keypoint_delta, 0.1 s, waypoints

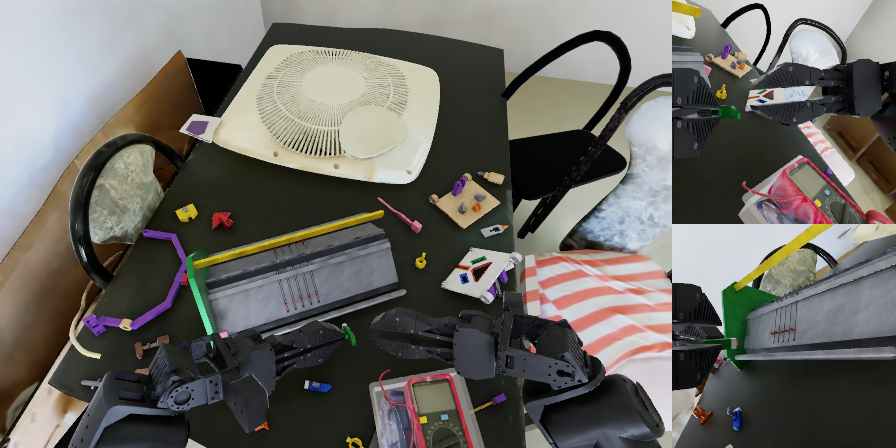R 73 602 215, -90 35 27, 11 76 -64, 18. L -3 621 210, 83 37 42, -2 77 -64, 7. Camera 750, 0 82 58, 100 0 0

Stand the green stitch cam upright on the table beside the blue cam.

R500501487495508480503506497 L492497498490524486499534475
